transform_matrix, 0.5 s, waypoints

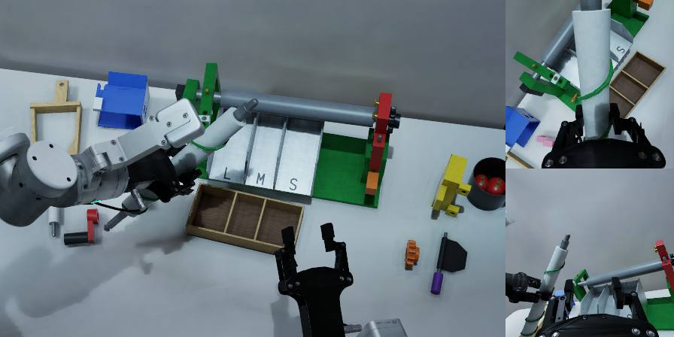R 478 -26 211, 92 28 29, 37 -87 -32, 46. L 573 152 185, 57 -46 -68, -76 -61 -22, 32. Camera 103 -15 1043, 48 8 -87, 15 -99 0
right matrix: -0.160 0.368 0.916 0.478 -0.401 -0.872 0.281 -0.026 0.902 -0.322 0.288 0.211; gripper: 0.046
left matrix: 0.316 -0.758 0.570 0.573 -0.637 -0.615 -0.465 0.152 0.703 -0.216 -0.677 0.185; gripper: 0.032

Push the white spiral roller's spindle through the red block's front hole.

right matrix: -0.179 0.375 0.909 0.487 -0.392 -0.875 0.284 -0.019 0.902 -0.305 0.304 0.215
left matrix: 0.283 -0.808 0.517 0.564 -0.511 -0.583 -0.632 0.090 0.812 -0.086 -0.578 0.206; gripper: 0.000
